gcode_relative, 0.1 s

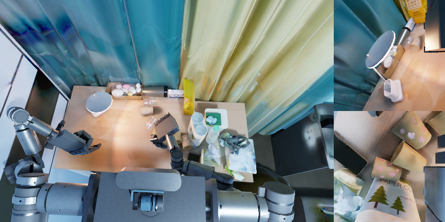R 362 -44 143, -30 -43 -85, -92 35 15, 107, tips -104 -21 159, -168 -135 149, -147 -158 151, -51 -80 41, -35 -101 41. L 339 442 340, 93 1 -38, -10 -96 -27, 168, tips -105 4 160, -204 186 113, -181 211 113, -47 84 39, -29 104 40. Camera 3 -43 1404, 40 1 -92, 5 -100 1

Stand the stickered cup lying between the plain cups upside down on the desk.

T1 G91 G1 X1.4 Y1.6 Z-10.6 A0.7 B0.7 C-0.7 S104.8
